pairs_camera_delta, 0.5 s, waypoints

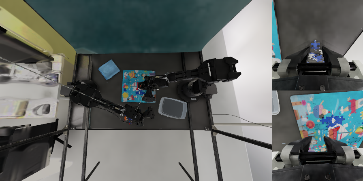R 93 -18 739, 4 19 98, -100 -4 5, 34. L 12 210 760, 3 21 98, 26 94 -20, 35. Camera 807, -2 -20 -98

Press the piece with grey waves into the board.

R: rotation rx=+0.0 ry=+0.0 rz=+0.0 grip=+1 | L: position x=-2 y=+0 z=+11 rotation rx=+0.4 ry=-1.0 rz=+0.0 grip=+1
